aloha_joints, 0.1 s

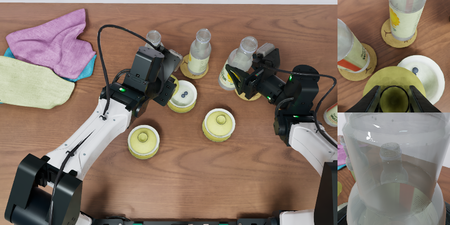R joints -1 91 40 36 -41 -4, 420 -150 197, 74 64 -20, 63 -77 -11, 61. L joints -27 94 65 -18 6 6, 392 39 151, 56 -38 -74, -57 -82 0, 27. Camera 23 45 913, 34 -2 -94, 0 -100 2
[-0.468, 1.649, 1.134, -0.316, 0.101, 0.105, 0.30, -0.010, 1.586, 0.693, 0.621, -0.717, -0.062, 0.67]

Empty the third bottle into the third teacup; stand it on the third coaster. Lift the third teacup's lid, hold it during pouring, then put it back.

[-0.518, 1.652, 1.102, -0.291, 0.061, 0.048, 0.17, -0.105, 1.712, 0.657, 0.776, -0.804, -0.153, 0.54]
